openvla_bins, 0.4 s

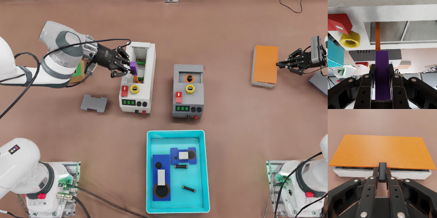R 570 -213 1115, -75 7 66, 17 -94 29, 15. L -128 -167 965, 76 25 60, 9 -95 29, 24. Camera 1054, -1 -32 -95

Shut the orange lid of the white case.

129 130 131 129 121 130 1 128 128 128 128 128 128 0
